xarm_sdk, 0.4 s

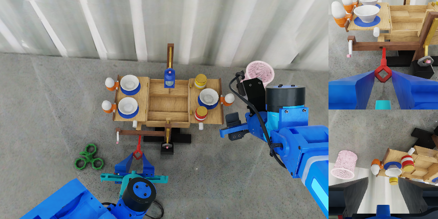R 406 -192 203, 55 15 -82, -26 97 0, 54. L 339 74 76, 87 -3 -50, -3 -100 0, 27. Camera 145 4 802, 42 0 -91, 1 -100 1
right.set_servo_cartesian([406.3, -191.8, 203.4, 179.7, 35.0, -165.3])
right.set_gripper_position(544)
left.set_servo_cartesian([339.4, 73.8, 76.2, -179.6, -60.0, -2.3])
left.set_gripper_position(274)

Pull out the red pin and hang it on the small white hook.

right.set_servo_cartesian([406.3, -191.7, 203.2, 179.7, 35.0, -165.3])
right.set_gripper_position(551)
left.set_servo_cartesian([337.4, 77.0, 75.7, -180.3, -59.6, -0.8])
left.set_gripper_position(0)
